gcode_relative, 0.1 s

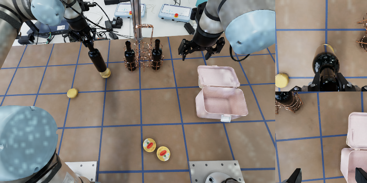R 525 -236 345, 6 -5 -100, -6 -100 5, 88. L 693 259 291, 0 0 -100, 1 -100 0, 31. Camera 183 -16 789, 41 4 -91, -2 -100 -5

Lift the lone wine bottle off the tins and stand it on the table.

T2 G91 G1 X10.5 Y31.3 Z-5.0 A0.0 B0.0 C0.0 S0.0
